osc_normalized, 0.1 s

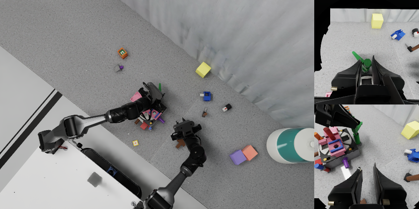R 469 -174 87, 39 65 -65, 86 -51 1, 23. L 507 -13 109, 71 -12 -69, -15 -99 1, 23. Camera 274 -165 1503, 13 9 -99, 61 -79 1

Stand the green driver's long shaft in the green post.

[0.000, 0.000, 0.000, 0.000, 0.000, 0.000, 0.53, 0.000, 0.000, -0.009, 0.000, 0.000, 0.000, 1.00]
